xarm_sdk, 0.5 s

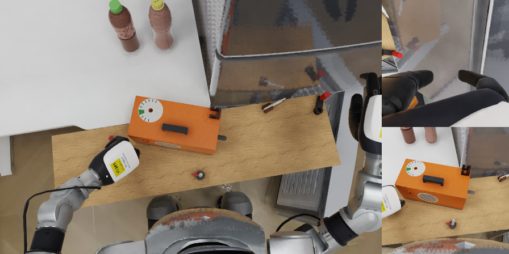R 318 -363 281, 80 -5 -60, 60 1 80, 38, tips -19 96 190, -19 147 198, -18 100 111, -38 101 108, -57 106 101. L 234 225 24, 32 13 -94, 41 -91 2, 33, tips 10 98 191, 12 147 196, 12 102 112, 31 108 109, 50 113 101. Camera 117 22 891, 21 -1 -98, -5 -100 0
right.set_servo_cartesian([318.0, -362.5, 281.5, 126.9, 2.2, 88.4])
right.set_gripper_position(312)
right.move_thumb(-18.6, 95.6, 190.2)
right.move_index(-19.4, 147.4, 197.6)
right.move_middle(-18.2, 100.4, 110.6)
right.move_ring(-37.6, 101.2, 107.5)
right.move_little(-56.7, 105.7, 101.2)
left.set_servo_cartesian([234.4, 225.2, 24.0, 179.0, -20.3, 24.8])
left.set_gripper_position(272)
left.move_thumb(10.0, 98.0, 190.9)
left.move_index(11.7, 146.7, 196.4)
left.move_middle(12.4, 102.3, 112.4)
left.move_ring(31.4, 108.0, 109.3)
left.move_little(49.5, 113.3, 101.3)

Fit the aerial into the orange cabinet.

right.set_servo_cartesian([318.0, -362.3, 281.3, 126.9, 2.2, 88.5])
right.set_gripper_position(329)
right.move_thumb(-18.6, 95.9, 190.1)
right.move_index(-19.4, 146.7, 197.4)
right.move_middle(-18.3, 100.3, 110.8)
right.move_ring(-37.6, 101.3, 107.4)
right.move_little(-56.8, 105.6, 101.4)
left.set_servo_cartesian([228.9, 221.0, 15.2, 179.0, -20.2, 24.7])
left.set_gripper_position(326)
left.move_middle(12.3, 102.3, 112.3)
left.move_ring(31.4, 108.0, 109.2)
